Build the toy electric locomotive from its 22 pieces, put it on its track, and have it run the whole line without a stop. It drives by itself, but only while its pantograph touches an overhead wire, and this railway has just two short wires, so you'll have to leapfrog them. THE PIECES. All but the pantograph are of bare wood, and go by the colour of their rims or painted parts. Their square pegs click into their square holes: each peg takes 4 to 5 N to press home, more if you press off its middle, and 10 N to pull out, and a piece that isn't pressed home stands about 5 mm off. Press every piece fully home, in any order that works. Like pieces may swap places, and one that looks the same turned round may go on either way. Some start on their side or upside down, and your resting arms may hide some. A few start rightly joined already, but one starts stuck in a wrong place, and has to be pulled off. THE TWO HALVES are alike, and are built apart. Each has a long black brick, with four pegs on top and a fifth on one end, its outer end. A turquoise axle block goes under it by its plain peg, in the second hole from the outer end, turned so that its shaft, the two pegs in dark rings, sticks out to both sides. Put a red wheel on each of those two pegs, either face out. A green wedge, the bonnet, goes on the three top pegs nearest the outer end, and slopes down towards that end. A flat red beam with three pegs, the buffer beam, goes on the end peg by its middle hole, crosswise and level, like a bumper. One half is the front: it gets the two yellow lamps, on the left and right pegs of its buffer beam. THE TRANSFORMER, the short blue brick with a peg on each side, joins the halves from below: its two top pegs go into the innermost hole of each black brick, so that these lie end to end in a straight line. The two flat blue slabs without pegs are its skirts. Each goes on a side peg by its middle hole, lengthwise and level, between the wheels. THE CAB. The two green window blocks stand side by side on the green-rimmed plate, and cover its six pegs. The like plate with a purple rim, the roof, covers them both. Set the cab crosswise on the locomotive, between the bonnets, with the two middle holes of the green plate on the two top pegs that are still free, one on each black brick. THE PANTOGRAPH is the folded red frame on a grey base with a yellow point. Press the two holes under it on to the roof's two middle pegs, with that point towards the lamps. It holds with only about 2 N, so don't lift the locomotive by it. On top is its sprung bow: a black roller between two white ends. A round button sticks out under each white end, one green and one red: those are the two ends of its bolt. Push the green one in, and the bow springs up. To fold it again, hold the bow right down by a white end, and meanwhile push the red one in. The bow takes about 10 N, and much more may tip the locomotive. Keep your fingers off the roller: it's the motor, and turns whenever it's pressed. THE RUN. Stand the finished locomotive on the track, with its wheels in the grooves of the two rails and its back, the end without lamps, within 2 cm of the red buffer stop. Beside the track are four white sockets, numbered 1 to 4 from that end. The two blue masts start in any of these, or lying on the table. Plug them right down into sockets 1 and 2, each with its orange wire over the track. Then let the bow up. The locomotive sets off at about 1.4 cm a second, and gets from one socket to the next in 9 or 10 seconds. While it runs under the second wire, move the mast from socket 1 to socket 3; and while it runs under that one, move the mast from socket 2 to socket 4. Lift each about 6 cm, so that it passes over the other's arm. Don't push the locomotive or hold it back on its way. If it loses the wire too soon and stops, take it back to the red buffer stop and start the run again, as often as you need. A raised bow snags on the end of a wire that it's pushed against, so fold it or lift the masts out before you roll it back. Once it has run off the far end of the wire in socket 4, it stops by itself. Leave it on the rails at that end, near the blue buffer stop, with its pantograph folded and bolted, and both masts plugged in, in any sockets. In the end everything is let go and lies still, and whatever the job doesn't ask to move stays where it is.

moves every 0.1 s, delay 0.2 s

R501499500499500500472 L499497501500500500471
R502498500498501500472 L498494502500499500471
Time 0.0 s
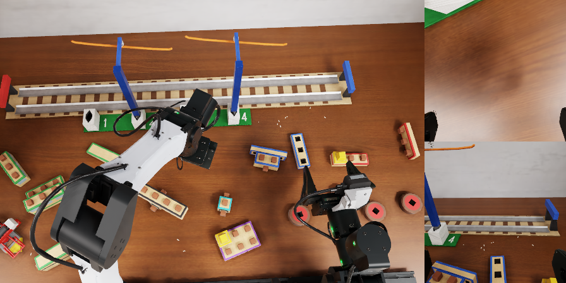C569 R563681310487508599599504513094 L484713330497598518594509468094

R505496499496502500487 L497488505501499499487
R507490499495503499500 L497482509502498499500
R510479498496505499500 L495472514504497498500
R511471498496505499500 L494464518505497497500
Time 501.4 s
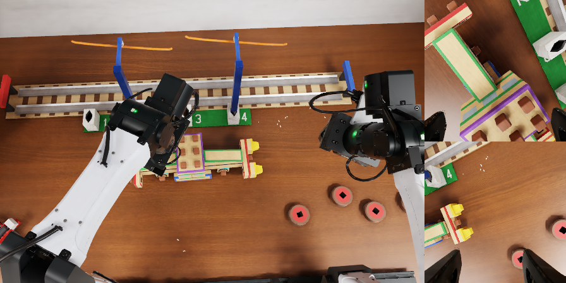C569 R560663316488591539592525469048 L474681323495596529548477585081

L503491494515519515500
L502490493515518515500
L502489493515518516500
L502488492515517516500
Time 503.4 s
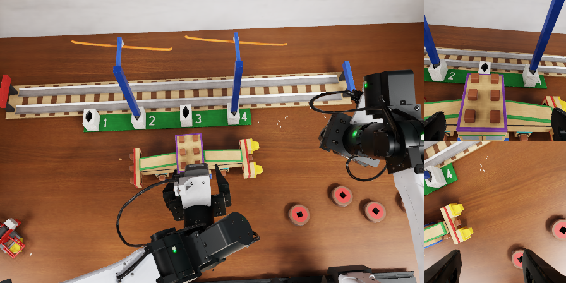C569 R560663316488591539592525469048 L493674305495533594599493508081

L497536497503500508500
L494530497501500508500
L492529497500501507500
L492527498500501503500
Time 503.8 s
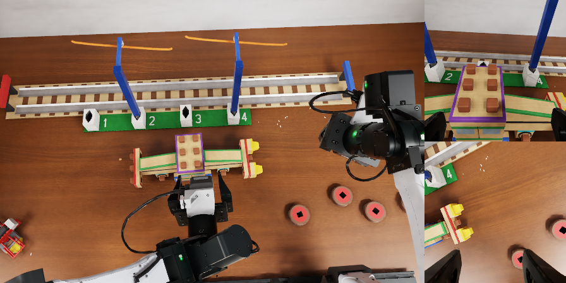C569 R560663316488591539592525469048 L494683304494526596600496508081

L492531497499501505500
L492524497498501506500
L492518497499501504500
L492515497
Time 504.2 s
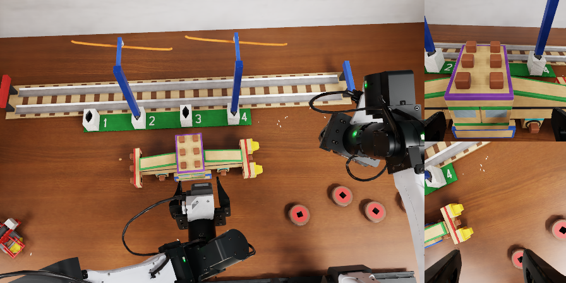C569 R560663316488591539592525469048 L493692304493526596600497507081

L491516497499501503500
L491515497499501504500
L492511498499501503500
L493508498499501503500
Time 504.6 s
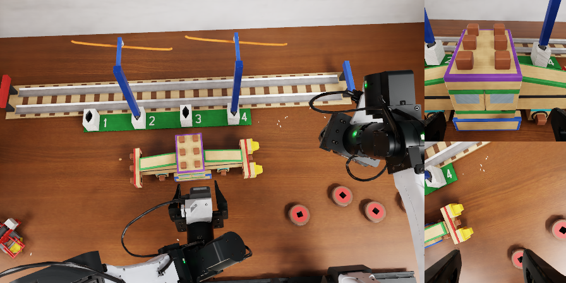C569 R560663316488591539592525469048 L492697303493526596600497507081

L493507498499501503500
L493507498
L492509497
L492508498
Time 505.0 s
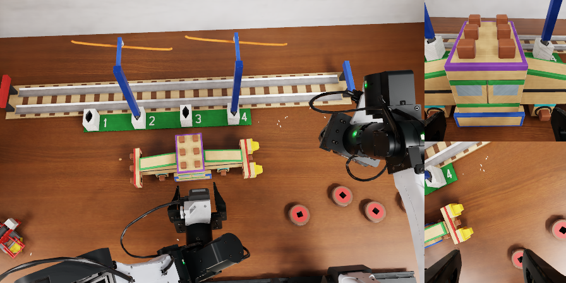C569 R560663316488591539592525469048 L491699303493526596600498507081

L493505498
L495503498
L496501499
L495501499
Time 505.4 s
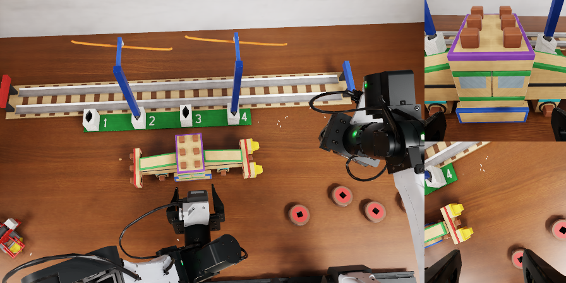C569 R560663316488591539592525469048 L490701303493526596600498507081

L495501499
L495501499
L496501499
L496501499
L496501499
L496501499
L496501499
L496501499
L496500499
L495501502
L496502505
L496504510
L494507515498500504500
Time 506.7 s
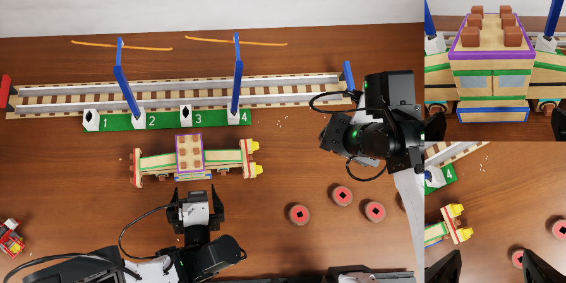C569 R560663316488591539592525469048 L490701303494525597600497507081

L494508516498501505500
L496508514498502505500
L497508512497503505500
L497507510497503505500
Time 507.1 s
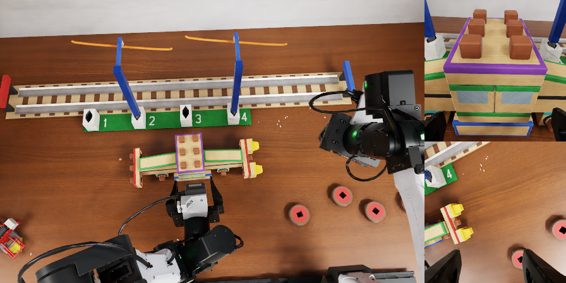C569 R560663316488591539592525469048 L490702308492524597599496509081

L498504507498503503500
L499504506498502503500
L498504507498502502500
L498503509
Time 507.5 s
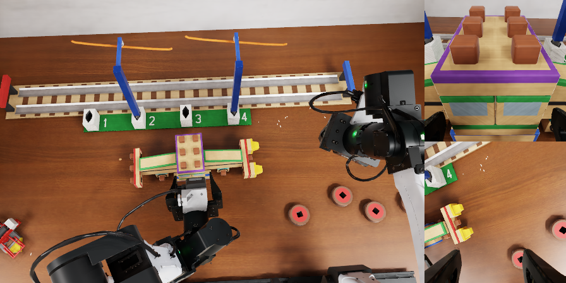C569 R560663316488591539592525469048 L489704311492525597600498509081

L499501509
L500501506
L501500504
L501499503
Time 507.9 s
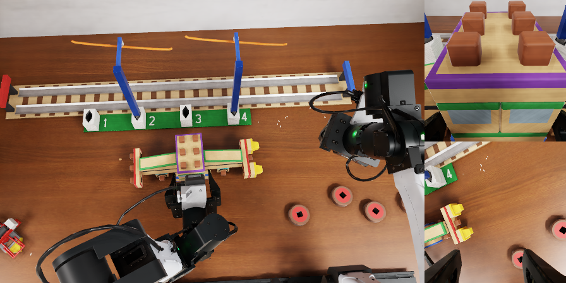C569 R560663316488591539592525469048 L488705313492525596600499509081

L501499502
L501498502
L501498502
L501498502
L501498502
L501498502
L500498502
L500498502
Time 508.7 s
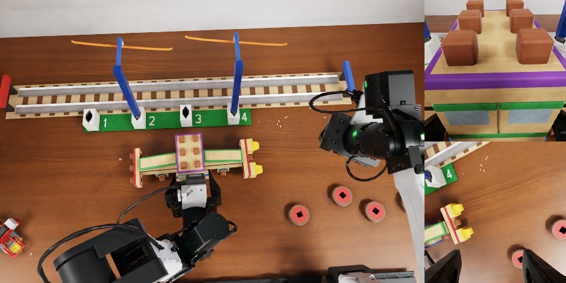C569 R560663316488591539592525469048 L488705313493526596600500508081

L500497502
L500497501
L500497501
L500497501
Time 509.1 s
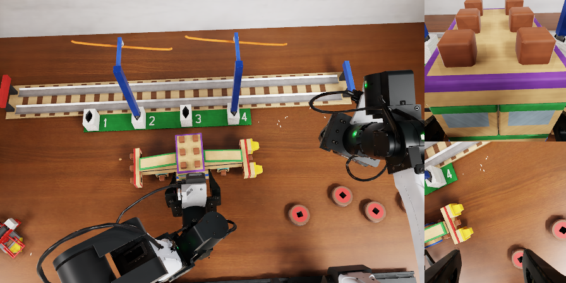C569 R560663316488591539592525469048 L488706313493526596600501507081

L500497501501500499460
L500497501501500499460
L500497501501500499460
L500497500500500499460
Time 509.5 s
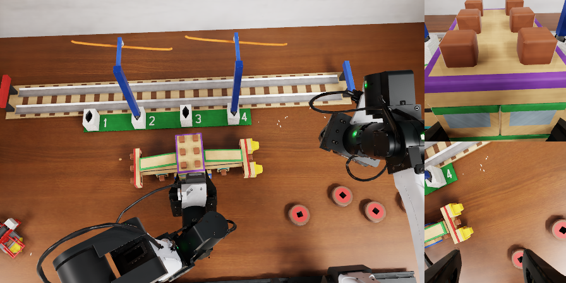C569 R560663316488591539592525469048 L488706313493526596600501507063

L500497500500500500460
L500497500
L500497500
L500497500
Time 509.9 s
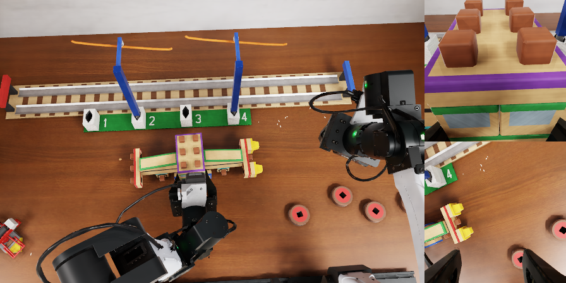C569 R560663316488591539592525469048 L488706313493526596600501507063

L500497500
L500497500
L500497500
L500497500
L500497500
L500497501
L501497501
L501497501
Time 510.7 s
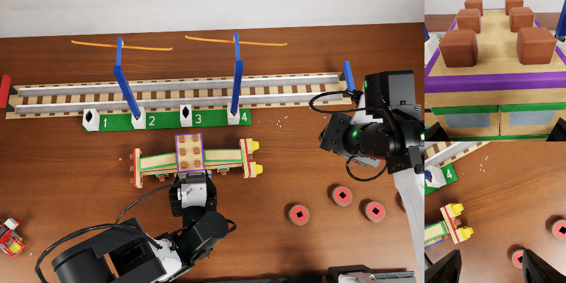C569 R560663316488591539592525469048 L488705313493527596600501507063

L501497501
L501497501
L501497501501500499514
L501497501501500499510
L501498501501500499508
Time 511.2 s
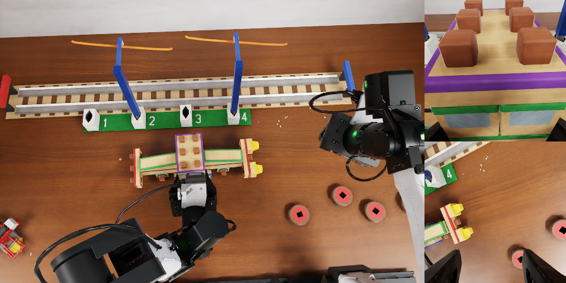C569 R560663316488591539592525469048 L488705313493527596600501507064

L500498500
L501498501
L500498501
L500498502
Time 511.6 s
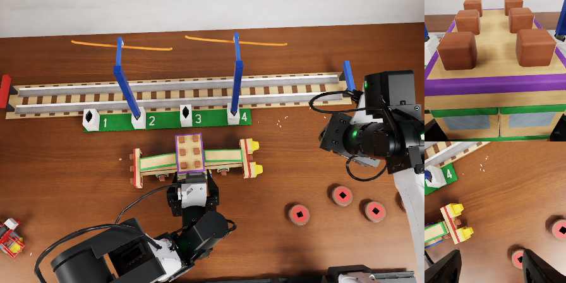C569 R560663316488591539592525469048 L488705313493527596600501507073

L500499504500501500500
L500498506
L501497507
L502496506
L503495506501502498500
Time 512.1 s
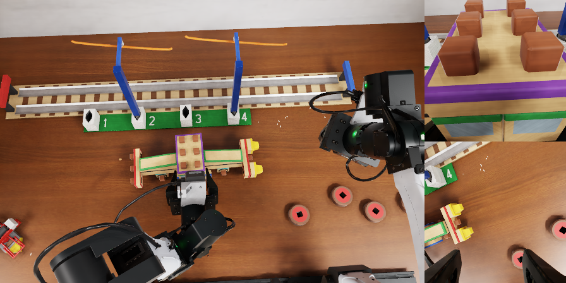C569 R560663316488591539592525469048 L488706314493527596600503507073

L504495504502501497500
L504495503502501497500
L503497502
L503498502
